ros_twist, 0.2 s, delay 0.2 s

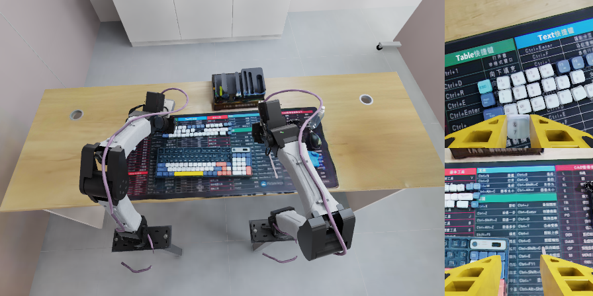R 309 -209 204, 59 -2 -81, -1 -100 1, 30. L 429 153 92, 48 -12 -87, -24 -97 0, 16. Camera -123 -48 936, 45 -1 -89, -6 -100 -1

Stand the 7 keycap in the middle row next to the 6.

right_twist: {linear: {x: 0.000, y: 0.000, z: 0.000}, angular: {x: 0.00, y: 0.00, z: 0.00}}
right_gripper: {position: 0.030}
left_twist: {linear: {x: 0.041, y: -0.140, z: 0.000}, angular: {x: -0.07, y: 0.07, z: 0.27}}
left_gripper: {position: 0.011}
